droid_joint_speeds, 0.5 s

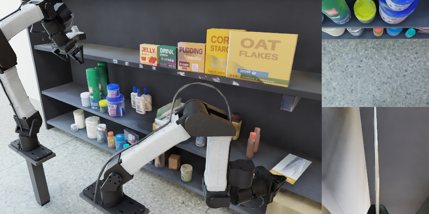R joints -53 142 53 87 -23 -91, 368 -607 39, 87 -49 -2, 2 -1 100, 2. L joints 13 78 98 -84 7 11, 275 273 311, 46 -2 -89, 0 -100 2, 98. Camera -376 -685 565, 74 55 -40, 60 -80 0

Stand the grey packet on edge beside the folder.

[0.00, -0.03, -0.01, -0.02, 0.00, 0.01, 1.00, 0.00, 0.00, 0.00, 0.00, 0.00, 0.00, 0.00]
